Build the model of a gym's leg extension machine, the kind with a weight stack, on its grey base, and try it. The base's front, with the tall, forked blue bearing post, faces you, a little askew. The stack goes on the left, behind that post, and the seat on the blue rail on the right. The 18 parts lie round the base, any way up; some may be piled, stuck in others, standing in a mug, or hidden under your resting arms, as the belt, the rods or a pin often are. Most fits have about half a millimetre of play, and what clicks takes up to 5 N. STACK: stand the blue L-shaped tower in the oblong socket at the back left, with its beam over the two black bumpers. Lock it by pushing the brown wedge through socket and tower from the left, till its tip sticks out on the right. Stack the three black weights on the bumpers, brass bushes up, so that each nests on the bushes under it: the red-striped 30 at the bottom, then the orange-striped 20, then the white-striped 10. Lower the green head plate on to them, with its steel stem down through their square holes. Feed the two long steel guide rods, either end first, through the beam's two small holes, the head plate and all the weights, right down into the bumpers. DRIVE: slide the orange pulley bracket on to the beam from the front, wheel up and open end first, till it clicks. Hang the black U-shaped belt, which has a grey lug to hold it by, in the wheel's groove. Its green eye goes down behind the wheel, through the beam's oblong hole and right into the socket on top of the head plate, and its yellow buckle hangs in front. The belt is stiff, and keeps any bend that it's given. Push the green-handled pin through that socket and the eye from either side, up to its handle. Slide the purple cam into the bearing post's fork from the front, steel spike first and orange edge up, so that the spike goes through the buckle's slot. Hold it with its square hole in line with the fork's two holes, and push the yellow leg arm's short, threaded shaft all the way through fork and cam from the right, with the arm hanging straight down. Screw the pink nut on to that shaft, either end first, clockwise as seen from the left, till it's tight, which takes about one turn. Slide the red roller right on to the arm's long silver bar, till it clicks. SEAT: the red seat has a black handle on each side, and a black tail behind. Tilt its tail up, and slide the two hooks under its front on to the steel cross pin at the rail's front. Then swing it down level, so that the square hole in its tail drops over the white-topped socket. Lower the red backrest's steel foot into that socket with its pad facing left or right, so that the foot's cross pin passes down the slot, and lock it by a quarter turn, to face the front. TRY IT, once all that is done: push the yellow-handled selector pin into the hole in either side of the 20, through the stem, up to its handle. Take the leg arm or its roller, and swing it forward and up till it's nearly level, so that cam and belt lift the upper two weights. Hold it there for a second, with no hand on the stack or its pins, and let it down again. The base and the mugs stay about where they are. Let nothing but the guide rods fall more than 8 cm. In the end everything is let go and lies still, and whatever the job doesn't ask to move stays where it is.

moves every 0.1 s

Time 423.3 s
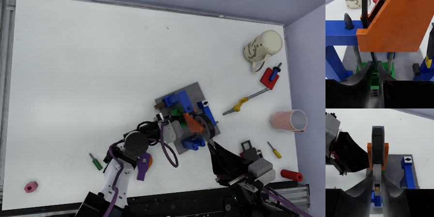C575 R559621242460519590591500541012 L551648261591496541541500409009

R503516497496499495490 L498517497495500504500
R503515497496499495490 L497517497495500504500
R503514497496499496490 L498517497495500504500
R503514497497500496490 L498517497495500503500
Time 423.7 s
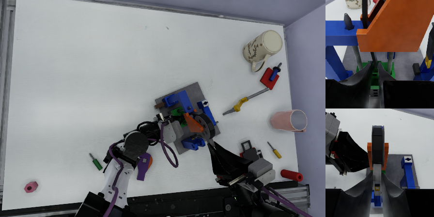C575 R560621242459519590591500541012 L551648261591496541541501409009

R503513497497500496490 L497517497495499503500
R503512498497500496490 L497517497494499503500
R502511498497500496490 L497517497494499503500
R502510498497500497490 L497517498494499503500
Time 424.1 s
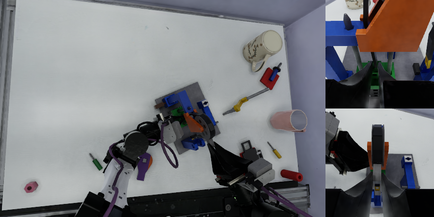C575 R560621241459519589591500541012 L551648261591496541541502409009

R502510498497500497490 L498517497494499503500
R502509498498500497490 L497517497494499503500
R502508498498500497490 L497517498494499503500
R502508499498500497490 L497517498493499503500
R502508499498500497490 L497518497493499503500
R502508499498500497490 L497518497493499503500
R502508499498500497490 L497518498493499503500
R502508499498500497490 L497518497493499503500
R502508499498500497490 L497518497493499503500
R502508499498500497490 L497518497493499503500
R502508499498500497490 L497518498493499503500
R502508499498500497490 L497518498493499503500
R501506499498500497490 L498514498494499503500
R501504499 L498512499495499502500
R501504499499500498490 L498512499495499502500
R501503499 L498509499496499502500
R501501499 L499506500496499501500
R501500499 L499504501497499501500
R501499499499500499490 L499501501498499501500
hold
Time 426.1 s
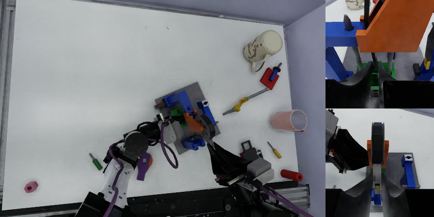C575 R560622241459520589591500541012 L551648261591496541541502409009

hold
hold
hold
L499501501
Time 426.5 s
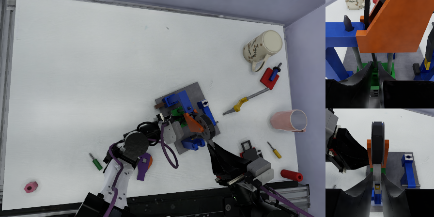C575 R560622241459520589591500541012 L551648261591496541541502409009

L499502501
R500498500 L499502501
R500498500 L499502501
R500498500 L499502501
R500498500
R500498500 L499502501
R500498500 L499502501
R500498500 L500502501
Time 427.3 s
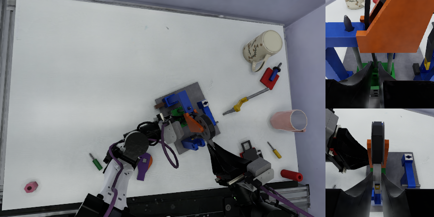C575 R560622241459520589591500541012 L551648261591497541541502409009

R500498500 L499502501498499500514
R500498500 L499502501498499500510
R500498500 L499502501498500500507
R498487502503500503490 L502500498
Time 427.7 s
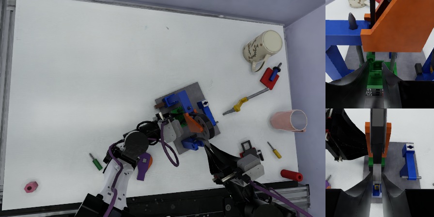C575 R560629240460529587590496543012 L550648262590497543543501410019

R497477504506501506490 L502500498
R497475505507501507490 L502500498
R497475505507501507490 L501500498
R497475504507501507490 L501500498
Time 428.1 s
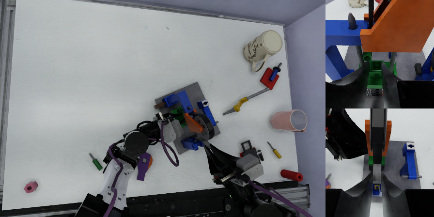C575 R560629240460530587590496543011 L550648262590497543543500410018

R497476505507501507490
R497478505506501506490
R497482505505501506490 L497498497
R497486504503501505490 L492497495
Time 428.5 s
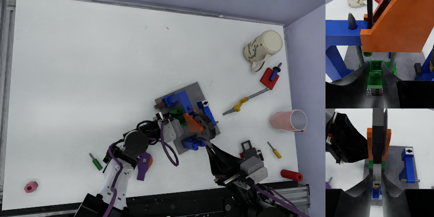C575 R560626240459525588590496543011 L550648262591498542542500409018

R497489503502501505490 L488495493
R498492502501501504490 L484493490
R498494502500501503490 L482491487
R498496501 L481488484
